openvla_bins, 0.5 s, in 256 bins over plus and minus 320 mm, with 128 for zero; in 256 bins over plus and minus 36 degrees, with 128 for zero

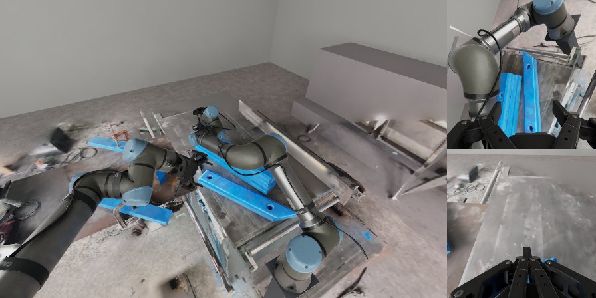R -178 -140 1454, -36 22 91, 83 -37 42, 0. L -67 104 821, 67 35 65, -40 91 -7, 88. Camera 993, 0 -75 -66

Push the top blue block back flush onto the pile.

128 126 126 128 128 128 0 128 128 128 128 128 128 254
